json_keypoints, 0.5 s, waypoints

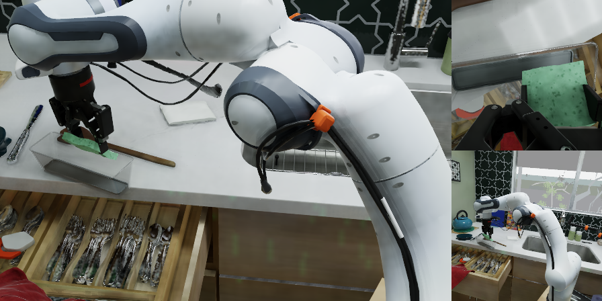R 687 -30 346, -15 0 -99, -99 0 15, 62. Camera -19 553 1002, 44 -66 -61, -83 -56 0
{"arm": {"points": [704.6, -29.9, 464.5, 727.8, -30.0, 339.7, 646.3, -30.1, 351.8]}}

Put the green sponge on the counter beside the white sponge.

{"arm": {"points": [643.8, -170.9, 443.3, 648.9, -217.3, 330.8, 607.8, -209.2, 333.4]}}
